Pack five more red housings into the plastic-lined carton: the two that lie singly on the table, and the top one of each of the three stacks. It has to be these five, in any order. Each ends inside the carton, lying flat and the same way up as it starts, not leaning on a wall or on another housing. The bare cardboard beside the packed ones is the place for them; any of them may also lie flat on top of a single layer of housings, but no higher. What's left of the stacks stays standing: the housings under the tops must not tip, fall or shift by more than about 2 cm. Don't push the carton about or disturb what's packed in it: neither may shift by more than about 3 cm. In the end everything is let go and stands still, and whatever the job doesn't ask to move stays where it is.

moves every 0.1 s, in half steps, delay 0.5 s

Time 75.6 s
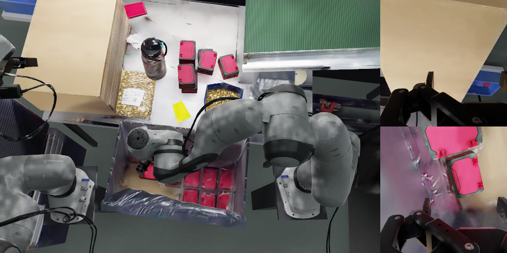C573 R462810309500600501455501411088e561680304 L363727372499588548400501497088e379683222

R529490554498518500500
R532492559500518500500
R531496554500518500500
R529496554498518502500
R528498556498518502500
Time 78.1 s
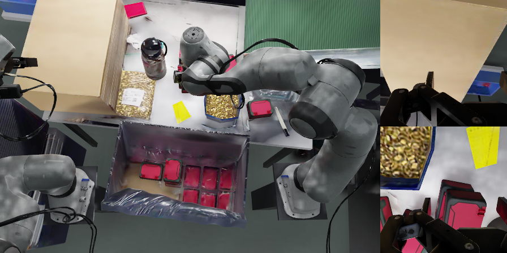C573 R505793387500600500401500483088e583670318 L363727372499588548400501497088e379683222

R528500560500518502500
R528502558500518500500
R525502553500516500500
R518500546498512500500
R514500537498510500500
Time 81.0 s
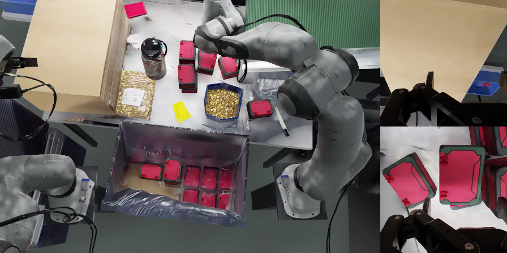C573 R524792424500600500403500524088e583678332 L363727372499588548400501497088e379683222

R500524502
R500512502
R500510500
R500516498
R500518500
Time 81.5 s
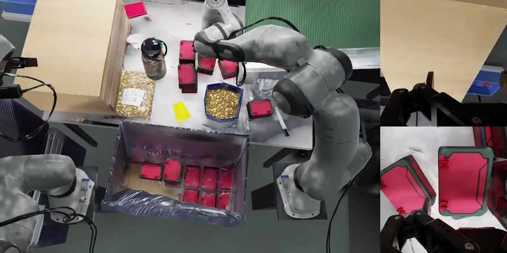C573 R524802424501600500403501525088e581682334 L363727372499588548400501497088e379683222

R500514500
R500512500
R500514500
R500508500
hold
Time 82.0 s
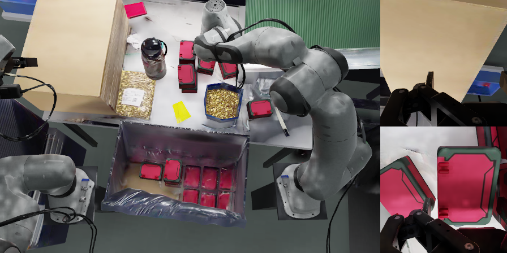C573 R524807424501600500403501525088e580684336 L363727372499588548400501497088e379683222

hold
hold
hold
hold
hold
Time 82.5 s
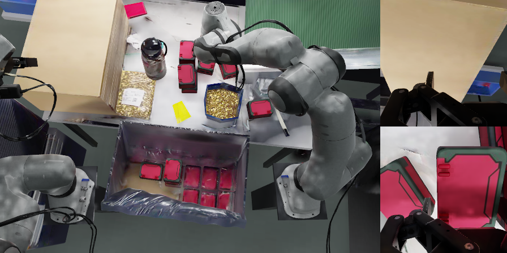C573 R524810424500600500403500525088e579685336 L363727372499588548400501497088e379683222

hold
R500500500500500500460
R500500500500500500460
R500500500500500500460
R500500500500500500460
R500476500500500500460
R500450500500500500460
R509426471498500500460
R521426443
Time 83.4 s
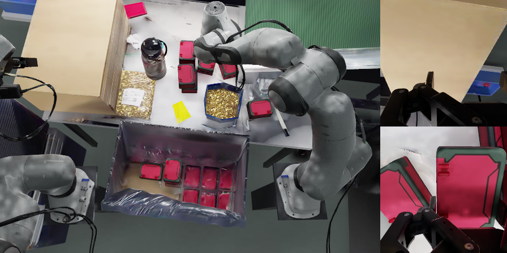C573 R524809424500600500403500525073e579684336 L363727372499588548400501497088e379683222

R516460454
R507490485
R500512510
R499506508
R498496502
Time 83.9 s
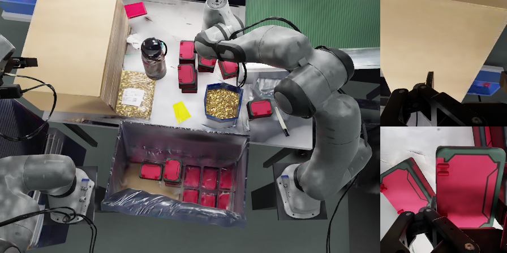C573 R525799421500600499403500525072e582680333 L363727372499588548400501497088e379683222

hold
hold
hold
hold
hold
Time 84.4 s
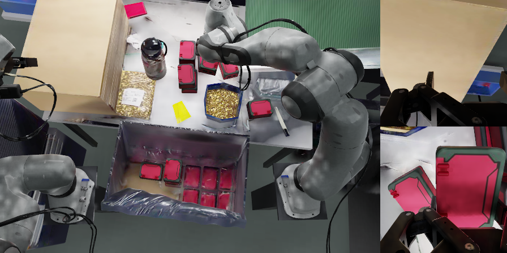C573 R526795417500600500403500525072e584675328 L363727372499588548400501497088e379683222

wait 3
R511472463500498500490
R523442429
R532422400500496500490
R532428404
R531444410
R528444412500498500490
R525450419
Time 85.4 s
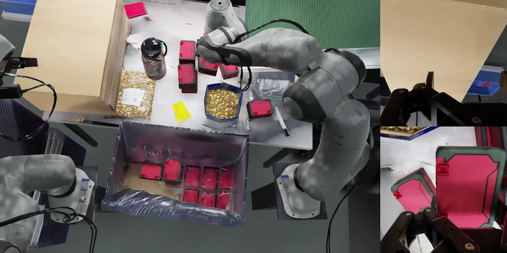C573 R527793413500600500403500524072e586673325 L363727372499588548400501497088e379683222

R518460432
R513476441500498500490
R511476439
R510478433
R509480430500498498490
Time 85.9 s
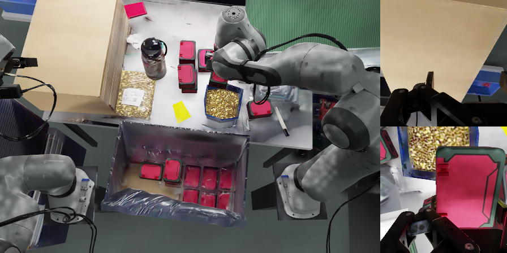C573 R534775390500600500402500522072e601660305 L363727372499588548400501497088e379683222

R505490430
R500494431
R498502431
R494508432500498502490
R490516433
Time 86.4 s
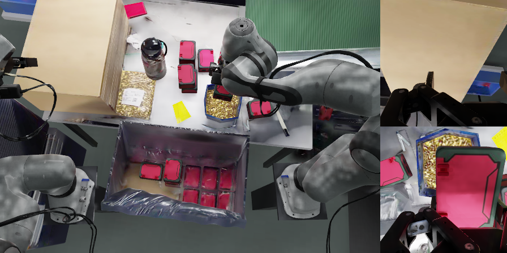C573 R537767373500600500402500520072e612656292 L363727372499588548400501497088e379683222

R487520435
R483524438500498500490
R481526440
R479532445
R479536445
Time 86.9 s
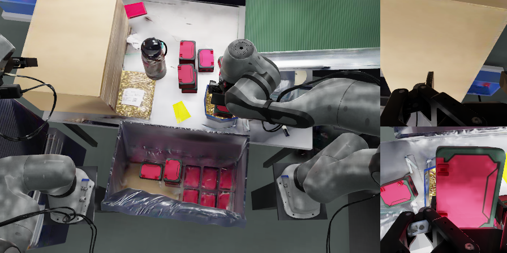C573 R536768356500600500402500519072e619656283 L363727372499588548400501497088e379683222

R477540449500498500490
R474542451
R474544455
R473546457
R473546457500498502490
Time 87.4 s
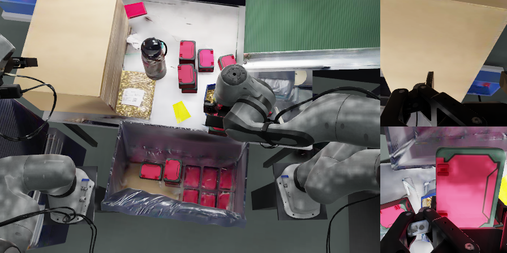C573 R531774340500600500402500518072e620656281 L363727372499588548400501497088e379683222

R473546457
R475546459
R475548459
R477550461500498500490
R476550463
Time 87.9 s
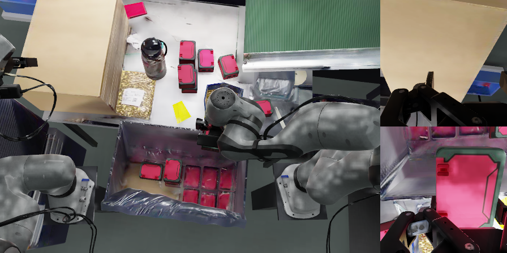C573 R524786327500600500401500516072e613656284 L363727372499588548400501497088e379683222

R476550465
R476552465
R478554465500498500490
R479556468
R481558472
